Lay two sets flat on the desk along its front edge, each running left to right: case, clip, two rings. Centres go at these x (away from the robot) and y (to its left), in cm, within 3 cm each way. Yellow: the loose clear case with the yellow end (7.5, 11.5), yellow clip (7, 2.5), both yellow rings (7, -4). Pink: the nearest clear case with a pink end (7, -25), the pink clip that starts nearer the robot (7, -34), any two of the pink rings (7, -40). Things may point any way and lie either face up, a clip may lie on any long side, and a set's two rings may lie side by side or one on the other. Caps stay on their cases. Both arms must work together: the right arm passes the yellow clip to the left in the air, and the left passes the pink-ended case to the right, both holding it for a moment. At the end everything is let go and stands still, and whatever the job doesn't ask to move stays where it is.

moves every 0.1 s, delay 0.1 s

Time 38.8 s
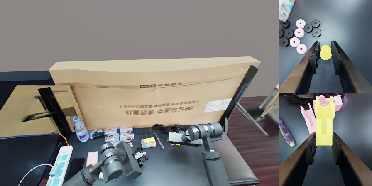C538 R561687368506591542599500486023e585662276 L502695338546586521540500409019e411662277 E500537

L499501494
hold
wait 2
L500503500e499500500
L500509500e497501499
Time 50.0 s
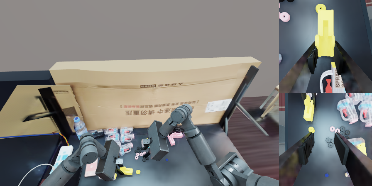C538 R507673345458591498496500600035e586653304 L478694331544590495490500400023e398665283 E500537

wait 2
L500503500e499501499
L500509500e497501497
L500510500e497502496
L499505500e499501498
hold
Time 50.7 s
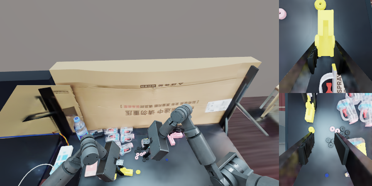C538 R507673345458591498496500600035e586653304 L478697331544590495490500400023e397666282 E500537

hold
hold
hold
L500500500500500500514
L500500500500500500514
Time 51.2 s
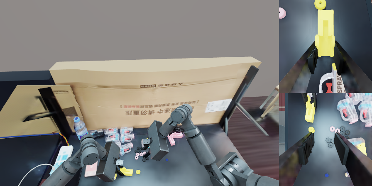C538 R507673345458591498496500600035e586653304 L478697331544590495490500400027e397666282 E500537

hold
hold
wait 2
L500494500
L500488500
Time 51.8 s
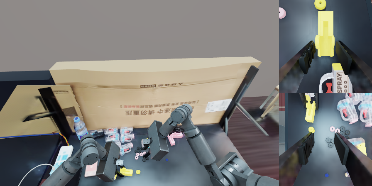C538 R507673345458591498496500600035e586653304 L478697331544590495490500401036e397666282 E500537

L501486501
L501486501
L501492500
L501492500
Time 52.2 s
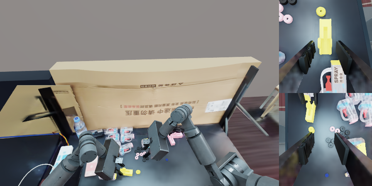C538 R507673345458591498496500600035e586653304 L478691331544590495490500401036e399665284 E500537

L500488500
L500485501
L501485501
L501492500
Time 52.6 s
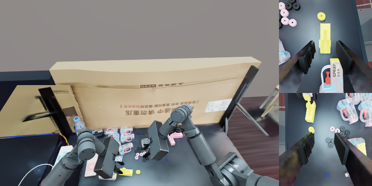C538 R507673345458591498496500600035e586653304 L477686331544590495490500401036e401664285 E500537

L501498500e496500505
Le495500504
hold
hold
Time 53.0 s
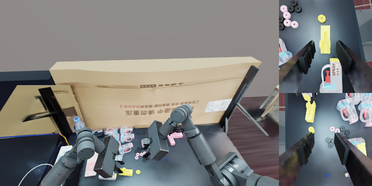C538 R507673345458591498496500600035e586653304 L478685331544590495490500401036e401664287 E500537

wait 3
R503502505499504499500e500500500
R511505518497513496500e499498502
R522508534495523494500e497495505
R532510544493532492500e496494507
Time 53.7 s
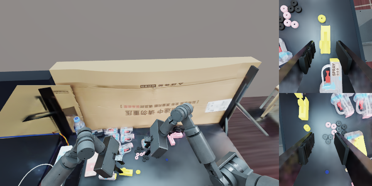C538 R511674351462592501511503599035e585652305 L478685331544590495490500400036e401664287 E500537

R543514548491539490500e495492509
R549515546491542489500e495491509
R553515540491544489500e495490510
R554515533491543489500e496490510
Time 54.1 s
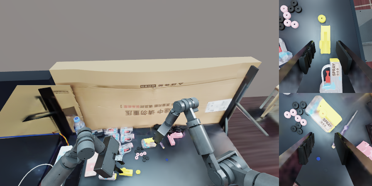C538 R531681371480598507567509573035e583649309 L478685331544590495490500400036e401664287 E500537

R550514523492538490500e496491509
R543511515493532491500e497492508
R532508509495524493500e497493506
R519504505497514495500e498496504
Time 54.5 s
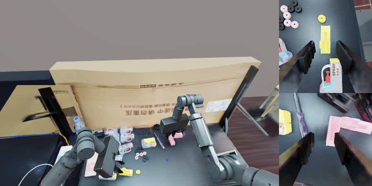C538 R552687380498600501596502526035e582645312 L478685331544590495490500400036e401664287 E500537

R506501501499505498500e500498502
hold
hold
hold
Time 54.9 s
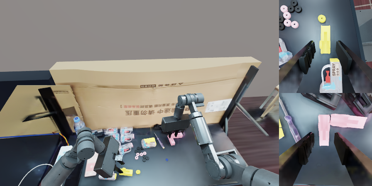C538 R555687381500600500598500518035e582644313 L478685331544590495490500400036e401663287 E500537

hold
L501500502e502499502
L506502507499498503500e506496508
L511505514498496505500e512491517
L515506521497495506500e516487523
L517506527497494509500e521481529
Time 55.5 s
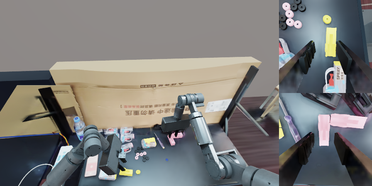C538 R555687381501600500598499518035e582644313 L481687336539592495495497400036e404660292 E500537

L517505531497492510500e523477532
L516504534498490511500e524473534
L512501537499489512500e525469534
L508498538499489512500e525466533
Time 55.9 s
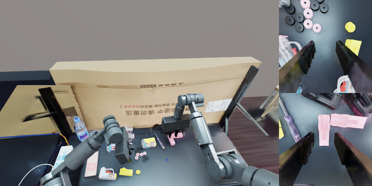C538 R555687381501600500598499518035e582644313 L488690349525597495509493401036e414650306 E500537

L504495537499488512500e524464530
L500492536501488512500e521465526
L497491532502489510500e517468522
L495491527501490508500e514473517
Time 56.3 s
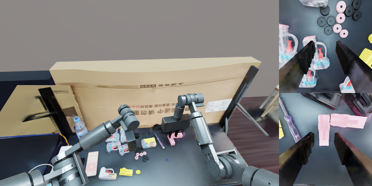C538 R555687381501600500598499518035e582644313 L489688365508600498528496404036e424636317 E500537

L496492520501492506500e511479512
L498495511501496503500e506488506
L499498504e502496502
hold
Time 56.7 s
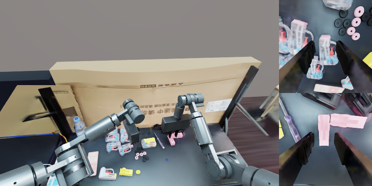C538 R555687381501600500598499518035e582644313 L487685371501600500537500407036e428628322 E500537

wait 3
R499512501e502503497
R499534502e505508493
R500537500e506509492
R500518498e503505496
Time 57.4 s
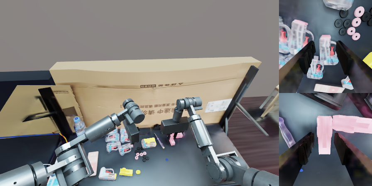C538 R555696381500600500598500518035e583646312 L487685372500600500537500407036e428628322 E500537

R500504499
hold
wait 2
L500514501e501503497
L500540501e501509491
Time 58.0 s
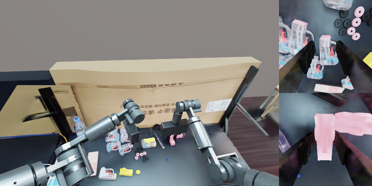C538 R555698381501600500598499518035e584647311 L487686372501600500537500407036e428629322 E500537

L499544499e501510490
L498522498e501505495
L499505499
hold
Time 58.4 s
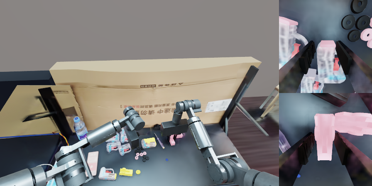C538 R555699381501600500598499518035e584647311 L487698372500600500537500407036e428632319 E500537

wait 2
R500500500500500500495 L500500500500500500495
R500500500500500500495 L500500500500500500495
R500500500500500500493 L500500500500500500493
R500500500500500500493 L500500500500500500493
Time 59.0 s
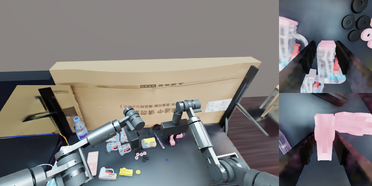C538 R555699381501600500598499518029e584647311 L487699372500600500537500407031e428632319 E500537

R500500500500500500493 L500500500500500500494
R500500500500500500493 L500500500500500500495
R500500500500500500493 L500500500500500500495
R500500500500500500495 L500500500500500500507
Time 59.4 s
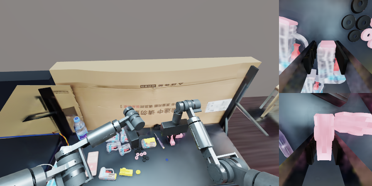C538 R555699381501600500598499518022e584647311 L487699372500600500537500407030e428632319 E500537

R500500500500500500495
R500494500500500500507 L500496500
R500488500 L500492500
R500486501 L500491500
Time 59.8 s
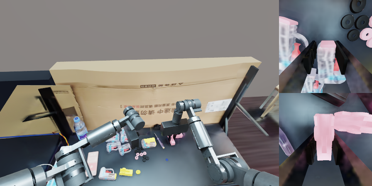C538 R555697381501600500598499518023e583647311 L487697372500600500537500407030e428631319 E500537

R500486501 L500492500
R500486501 L501492500e495495508
R499486501 L501491501e494495510
R499486500 L498491502
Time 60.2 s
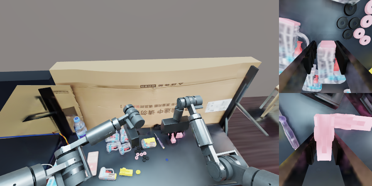C538 R555691381501600500598499518023e583645313 L487694372501600500537499407030e427630321 E500537

R500486500 L499491501
R500486501 L500491501
R500486501 L501491500
R500492501 L501495500500476500500e498497504
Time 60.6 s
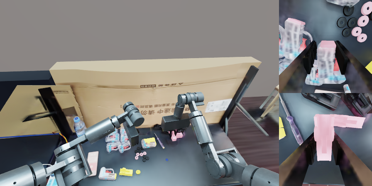C538 R555685381501600500598499518023e582643314 L487690372500600500537500407030e426629322 E500537

R499498500 L500499500500453500500e500499501
L499500501500450501500
L501500500500450500500
L501500499500449500500
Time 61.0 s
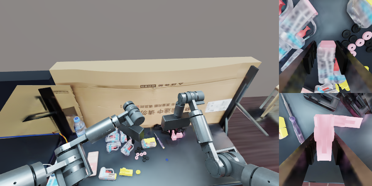C538 R555684381501600500598499518023e582643315 L487689372500600500586500450030e427629322 E500537

L500500499500449500500
L501500499500450500500e501501499
L501500499500450499500e500500500
L499500501500472500500
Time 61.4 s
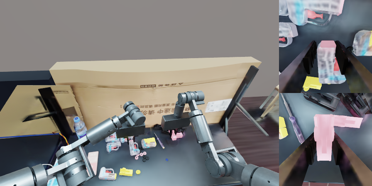C538 R555684381501600500598499518023e582643315 L487689372500600500596500527030e429630320 E500537

L500501499500495500500
hold
hold
hold
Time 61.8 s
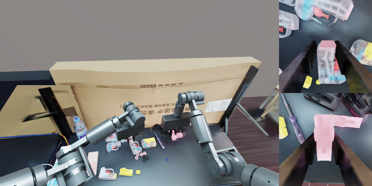C538 R555684381501600500598499518023e582643314 L487689372500600501592500540030e429630319 E500537

hold
R503502497e503504498
R509507487500502501500e510513490
R516513474500503501500e518524480
R522517461500503500500e526532471
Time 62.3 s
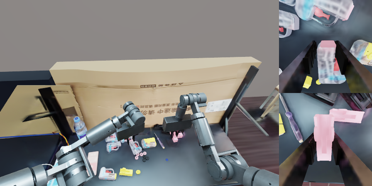C538 R557686377499600500599501517022e585647311 L487689372500600501591500540030e429630319 E500537

R524519450e531534464
R525518442e534534458
R523515440500498499500e534529458
R520511443500497499500e532523462
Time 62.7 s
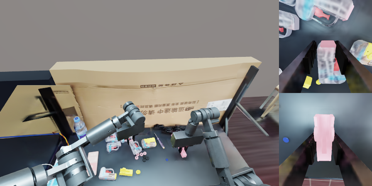C538 R567692354499600500599501515023e597660296 L487689372500600501591500540030e429630319 E500537

R516508453500497499500e526516468
R510505471e515509481
R504502489e506503493
R501500498
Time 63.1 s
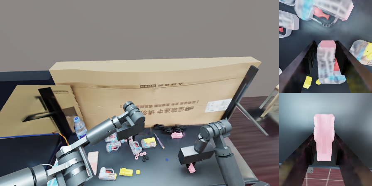C538 R572695338500600500598500519023e606667284 L487689372500600501591500540030e429630319 E500537

hold
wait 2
R500503500e501500499
R500509500e502501496
R500510500e502502495
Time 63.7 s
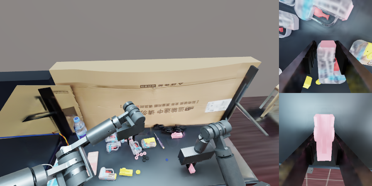C538 R572696337500600500598500518023e607667284 L487689372500600501591500540030e429630319 E500537

R500505499e501501498
hold
hold
hold
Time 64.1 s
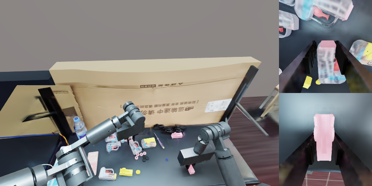C538 R572698337500600500598499518023e608667283 L487689372500600501591500540030e429630319 E500537

hold
R500500500499500500540
R500500500499500500540
R500500501500500500526
R500500500500500500510
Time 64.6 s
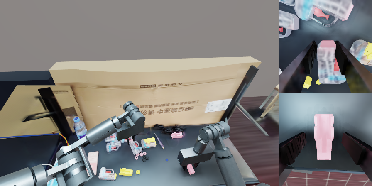C538 R572698337501600500598500518066e608667283 L487689372500600501591500540030e429630319 E500537

hold
hold
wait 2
R500494500
R500488500
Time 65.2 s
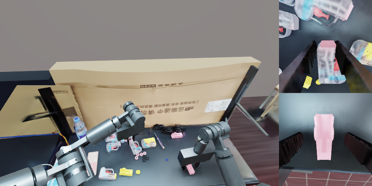C538 R572698337501600499598500518072e607667283 L487689372500600501591500540030e429630319 E500537

R500486501
R500486501
R500486501
R500486501
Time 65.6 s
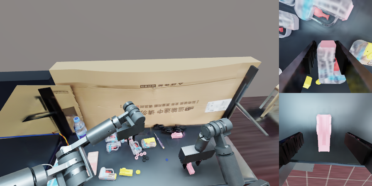C538 R572692337501600499598500518072e606666286 L487689372500600501591500540030e429630319 E500537

R499489501
R499495501
hold
hold
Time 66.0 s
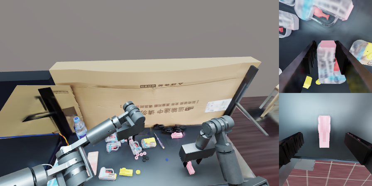C538 R572688337501600500598500518072e605665289 L487689372500600501591500540030e429630319 E500537

hold
L508497489e501500498
L525491461e503504492
L534490437500503500500e504507487
L526495445500504500500e503507489
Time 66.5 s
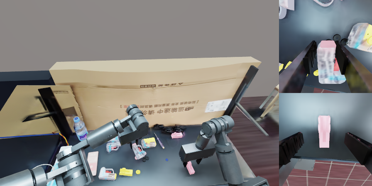C538 R572688337501600500598500518072e605665289 L494687360500600500592500540030e430631317 E500537

L509499477e501503495
L501500496
hold
hold
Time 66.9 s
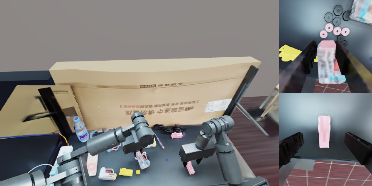C538 R572688337501600500598500518072e604665288 L499686350500600500593500538030e430633315 E500537

hold
R488500500503498500500e494500496
R454500500509495501500e475499488
R415495496515492503500e455496479
R389483490520490505500e444491472
R385469483522489508500e445487470
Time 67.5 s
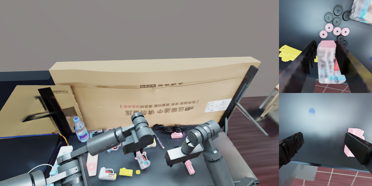C538 R546687338497598518596498526072e592664283 L499686350500600500593500538030e430633315 E500537

R397461479521489510500e454487472
R434470483513493507500e472490482
R475488491505497503500e489496493
R496498498
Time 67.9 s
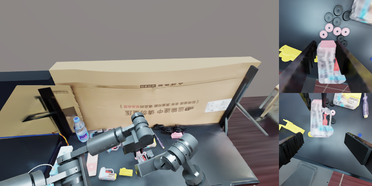C538 R511674332484590540593500538072e576659274 L499686350500600500593500538030e430633315 E500537

hold
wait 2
R497512506e503502501
R492536517e511506501
R493542517e513506501
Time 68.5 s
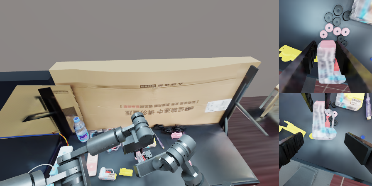C538 R509678334483590541592500538072e577660273 L499686350500600500593500538030e430633315 E500537

R499521507e506503501
R501505501
hold
hold
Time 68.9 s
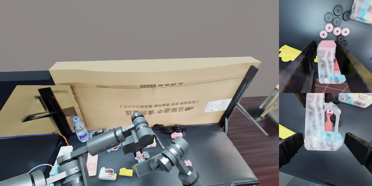C538 R508686337483590541593500538072e580662273 L499686350500600500593500538030e430633315 E500537

hold
R500500500500499500495
R500500500500499500495
R500500500500500500493
R500500500500500500493
R500500500500500500493
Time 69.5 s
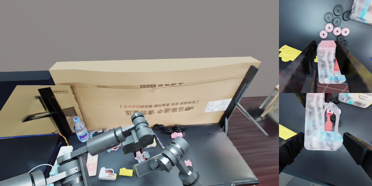C538 R508686337483590541592500538064e580662273 L499686350500600500593500538030e430633315 E500537

R500500500500500500493
R500500500500500500493
R500500500500500500493
R500500500500500500493
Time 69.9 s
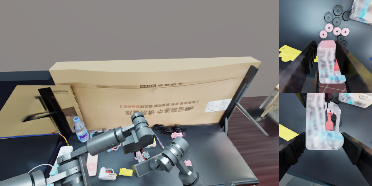C538 R508686337483590541592500538056e580662273 L499686350500600501593500538030e430633315 E500537

R500500500500500500495
R500500500500500500495
R500500500500500500507
hold
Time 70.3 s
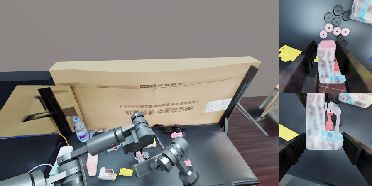C538 R508686337483590541592500539055e580662273 L499686350500600501593500538030e430633315 E500537

hold
hold
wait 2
L500500500500500500514
L500500500500500500510
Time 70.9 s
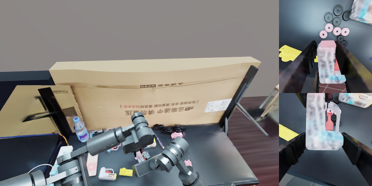C538 R508686337483590541592500538055e580662273 L499686350500600500593500538034e430633315 E500537

hold
hold
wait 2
L500494500
L500488500
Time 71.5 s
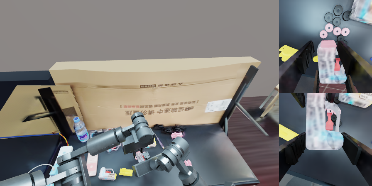C538 R508686337483590541592500538055e580662273 L498686350500600500593500538040e430632315 E500537

L501486500
L501486500e497491512
L501486500e495489515
L499490502
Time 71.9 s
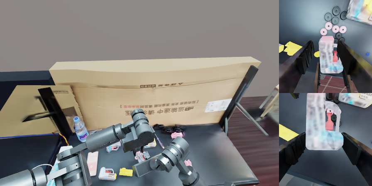C538 R508686337483590541592500538055e580662273 L499680350500600500593500538040e430630318 E500537

L500496501
hold
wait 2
R508501500499505500500e501501497
R530505499499516500500e505504488
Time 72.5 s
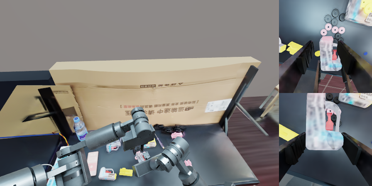C538 R509686337484590541593500537055e580662272 L499678350500600500593500538040e430629320 E500537

R553508496499529500500e512508478
R570510491499537499500e514509471
R574508487500539499500e515508469
R564506484501533500500e514506473
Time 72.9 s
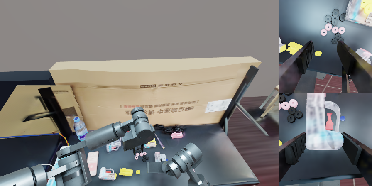C538 R534689335504590543600500491055e584665264 L499678350500600500593500538040e430629320 E500537

R540503489501520500500e510504483
R516501495500508500500e503501494
R502500499
hold
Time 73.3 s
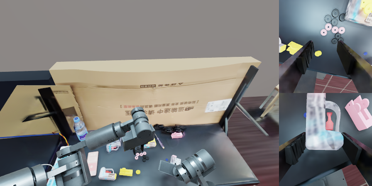C538 R548690331515590541594500466055e588666257 L499678350500600500593500538040e430629320 E500537

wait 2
R500509500e503501497
R500524500e510503492
R501526499e511503492
R501513499e505502496
